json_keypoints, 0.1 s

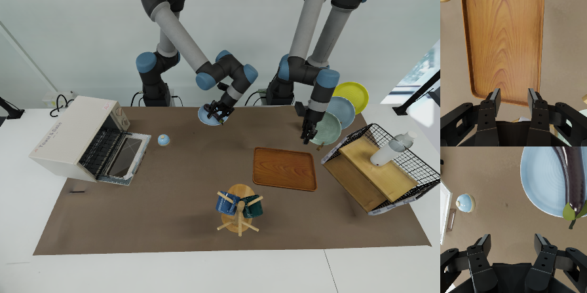R 334 -35 123, 19 -56 -80, -29 75 -59, 60. L 501 380 157, 32 -5 -95, -93 15 -32, 38. Camera 1036 -45 901, -56 3 -83, 4 100 2
{"right": {"points": [311.3, 32.7, 220.0, 345.1, -65.0, 147.0, 322.3, -4.9, 99.7]}, "left": {"points": [462.7, 386.5, 270.5, 474.0, 384.9, 147.7, 527.7, 376.1, 166.2]}}

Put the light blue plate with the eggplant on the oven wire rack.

{"right": {"points": [196.6, 95.7, 195.8, 248.5, 2.9, 127.3, 217.2, 56.9, 77.2]}, "left": {"points": [462.5, 386.6, 270.4, 474.0, 385.0, 147.6, 527.7, 376.2, 166.2]}}
